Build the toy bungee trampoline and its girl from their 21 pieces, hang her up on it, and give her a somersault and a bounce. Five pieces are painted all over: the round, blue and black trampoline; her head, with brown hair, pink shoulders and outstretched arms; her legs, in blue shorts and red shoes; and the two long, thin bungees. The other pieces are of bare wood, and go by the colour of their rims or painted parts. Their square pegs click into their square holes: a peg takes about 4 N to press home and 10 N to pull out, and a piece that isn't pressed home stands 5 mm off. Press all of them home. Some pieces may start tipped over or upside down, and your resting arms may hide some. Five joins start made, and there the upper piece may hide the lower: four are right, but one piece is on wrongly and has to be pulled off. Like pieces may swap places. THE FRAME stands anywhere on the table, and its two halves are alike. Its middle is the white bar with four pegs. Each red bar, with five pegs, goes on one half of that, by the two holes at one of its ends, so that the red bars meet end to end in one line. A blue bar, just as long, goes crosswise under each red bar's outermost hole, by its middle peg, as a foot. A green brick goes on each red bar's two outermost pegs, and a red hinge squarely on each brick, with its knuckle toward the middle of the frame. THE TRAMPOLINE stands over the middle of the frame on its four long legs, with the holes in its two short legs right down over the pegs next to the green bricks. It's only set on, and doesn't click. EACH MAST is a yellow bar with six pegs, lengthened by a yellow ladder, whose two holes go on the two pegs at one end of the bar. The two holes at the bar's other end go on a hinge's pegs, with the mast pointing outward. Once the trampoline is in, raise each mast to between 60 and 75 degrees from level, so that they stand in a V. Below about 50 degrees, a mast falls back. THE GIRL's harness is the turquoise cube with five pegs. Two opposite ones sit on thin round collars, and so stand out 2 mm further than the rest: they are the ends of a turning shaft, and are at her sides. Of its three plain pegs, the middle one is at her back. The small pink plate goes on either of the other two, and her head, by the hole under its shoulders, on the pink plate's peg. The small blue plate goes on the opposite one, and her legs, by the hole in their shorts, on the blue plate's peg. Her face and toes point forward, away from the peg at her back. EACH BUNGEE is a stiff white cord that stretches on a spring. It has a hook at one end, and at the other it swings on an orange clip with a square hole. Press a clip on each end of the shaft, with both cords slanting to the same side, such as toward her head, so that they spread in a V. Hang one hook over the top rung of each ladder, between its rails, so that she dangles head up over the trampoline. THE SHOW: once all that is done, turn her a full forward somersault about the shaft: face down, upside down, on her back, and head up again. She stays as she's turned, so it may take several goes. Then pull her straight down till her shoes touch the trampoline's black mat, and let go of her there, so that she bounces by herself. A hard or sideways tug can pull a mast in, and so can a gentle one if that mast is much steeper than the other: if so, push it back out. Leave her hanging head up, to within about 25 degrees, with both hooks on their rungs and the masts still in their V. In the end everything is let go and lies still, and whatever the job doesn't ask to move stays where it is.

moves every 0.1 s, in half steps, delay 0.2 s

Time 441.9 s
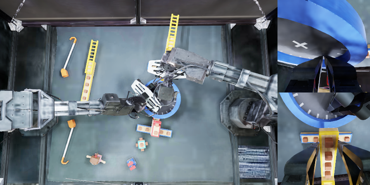C583 R525682290501600498402501518030 L521697280555575537566488426000

R473438510510498520490 L437628491492494531500
R500500500500500500490 L500500500500500500500
R500500500
R500502500 L493514500
L490518500
L490518500
R496500502 L493516500
R496500502 L493516500
R494494501503500507490 L487536501498498506500
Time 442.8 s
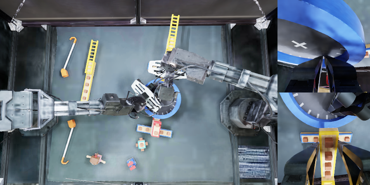C583 R526683290501600498402501518030 L521697280555575537566488426000

R492490501505502511490 L482556501496494509500
R493492503506502509490 L474568501493492513500
R492490501505500506490 L467578498491492516500
R492490501504500505490 L468572499492492514500
R492490504506500505490 L464582499490492517500
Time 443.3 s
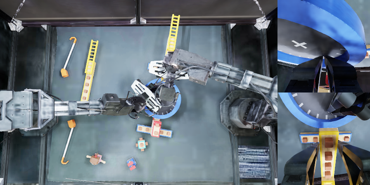C583 R526683290498600499402499518030 L521697280555575537566487426000

R492490501509500504490 L460590498489490519500
R493490503508500503490 L460590498490490520500
R493490503508500503490 L458590497493492520500
R492488504509500504490 L456592495492492521500
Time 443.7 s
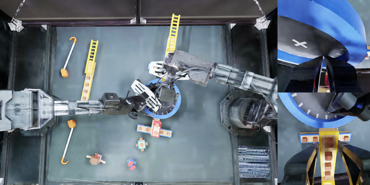C583 R526683290498600501402498518030 L521698280556575536567485428000

R493490503510500503490 L456592495492494521500
R493490503509500501490 L458592497495494521500
R494486505508500503490 L458592497495494521500
R493484503508500503490 L458592497495492521500
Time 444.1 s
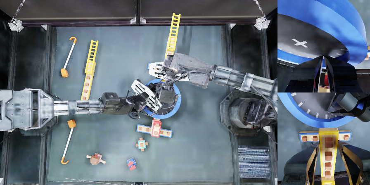C583 R526683290499600504402498518030 L521698280555575535568484428000

R492480504505500504490 L458592497495494521500
R494478505 L458592497495494521500
R495474504 L458592497495494521500
R495470504 L458592497495494521500
